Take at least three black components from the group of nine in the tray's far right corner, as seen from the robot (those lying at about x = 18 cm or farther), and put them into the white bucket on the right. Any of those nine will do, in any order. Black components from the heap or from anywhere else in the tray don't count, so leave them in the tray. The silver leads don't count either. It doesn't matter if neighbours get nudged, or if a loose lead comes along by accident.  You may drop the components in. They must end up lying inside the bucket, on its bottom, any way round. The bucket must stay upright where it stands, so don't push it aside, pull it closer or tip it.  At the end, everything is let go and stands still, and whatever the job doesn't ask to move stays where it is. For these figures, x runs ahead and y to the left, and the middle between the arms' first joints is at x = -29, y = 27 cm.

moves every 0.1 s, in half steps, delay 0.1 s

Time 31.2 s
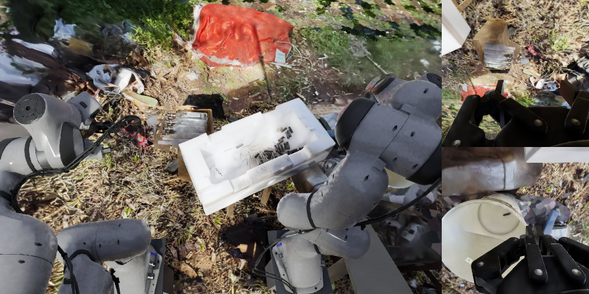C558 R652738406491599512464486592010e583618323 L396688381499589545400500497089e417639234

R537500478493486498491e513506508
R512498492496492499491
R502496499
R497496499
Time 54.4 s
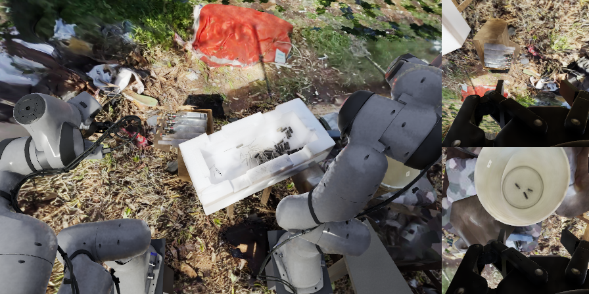C558 R674726413501600502401501486089e588623334 L396688381499589545400500497089e417639234

done
